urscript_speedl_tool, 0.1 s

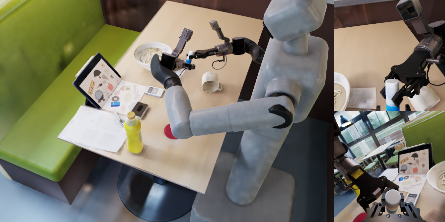R 114 894 1138, -95 0 -31, -28 44 85, 26. L 98 921 1113, 40 57 71, 86 4 -51, 52. Camera 1090, 0 75 66, 100 0 0

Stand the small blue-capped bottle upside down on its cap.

speedl(in_tool([0.000, 0.000, 0.000, 0.00, 0.00, 0.00]), a=5) # right
rq_move(211) # right
speedl(in_tool([0.003, -0.001, -0.015, 0.00, 0.00, 0.00]), a=5) # left
rq_move(66) # left
